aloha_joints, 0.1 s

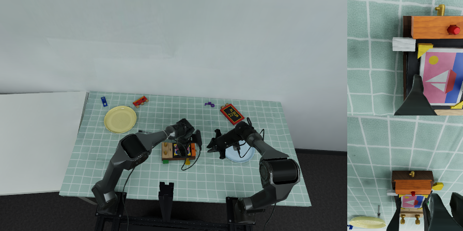R joints 8 92 -50 37 56 66, 251 -152 103, -6 49 -87, -99 -11 1, 15. L joints -50 120 -89 0 63 33, 263 -15 52, -2 1 -100, -100 -7 2, 53. Camera -141 30 1025, 53 1 -85, 6 -100 3
[-0.865, 2.098, -1.548, 0.007, 1.107, 0.582, 0.53, 0.146, 1.603, -0.864, 0.649, 0.985, 1.151, 0.15]

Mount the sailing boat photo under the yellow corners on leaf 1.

[-0.864, 2.098, -1.548, 0.007, 1.106, 0.586, 0.45, 0.146, 1.603, -0.864, 0.649, 0.985, 1.151, 0.16]
